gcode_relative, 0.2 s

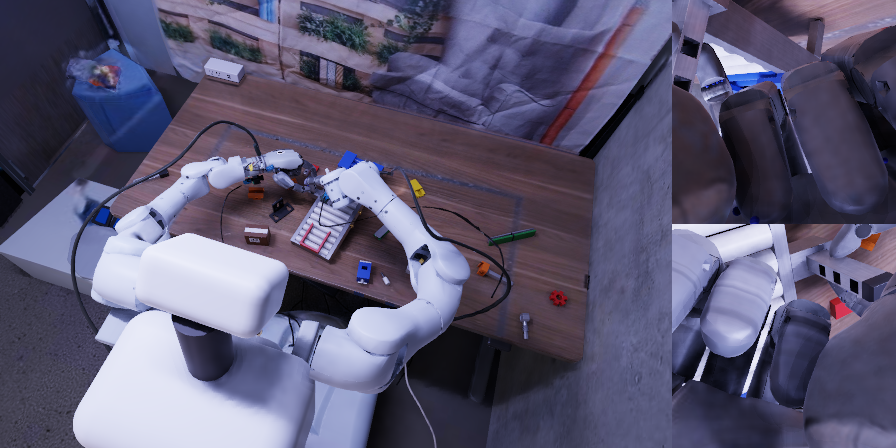R 545 79 135, -5 72 -70, -57 55 61, 68, tips -58 -125 242, -56 -208 241, -19 -135 144, 4 -133 146, 21 -137 140. L 573 111 80, 0 -54 -84, 95 -28 17, 9, tips -75 157 212, -76 176 214, -35 142 114, -14 142 110, 7 145 107. Camera -170 -242 1221, 48 18 -86, 34 -94 0

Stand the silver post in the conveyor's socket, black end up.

T1 G91 G1 X0.0 Y0.0 Z0.0 A0.0 B0.0 C0.0 S66.1
T2 G91 G1 X0.3 Y-0.1 Z0.7 A-0.1 B-0.1 C0.1 S0.0
